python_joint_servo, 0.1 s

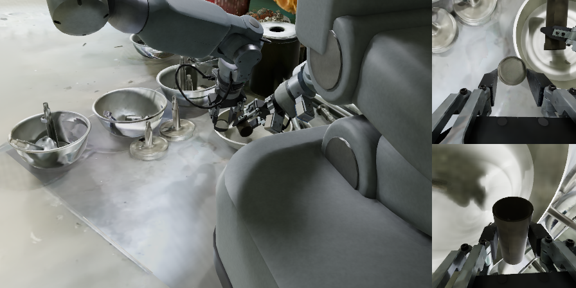R joints -32 65 -61 70 -79 -8 -10, 419 53 38, 49 55 -67, -11 80 58, 36. L joints 34 -45 56 -107 -94 5 -62, 334 137 111, 41 0 -91, 0 -100 0, 38. Camera -673 483 730, 80 -26 -54, -31 -95 0
right.servo_j([-0.552, 1.126, -1.073, 1.221, -1.386, -0.136, -0.168])
right.gripper.move(0.036)
left.servo_j([0.599, -0.779, 0.982, -1.861, -1.642, 0.088, -1.075])
left.gripper.move(0.038)

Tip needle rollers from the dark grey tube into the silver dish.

right.servo_j([-0.545, 1.133, -1.068, 1.207, -1.383, -0.133, -0.164])
right.gripper.move(0.024)
left.gripper.move(0.032)
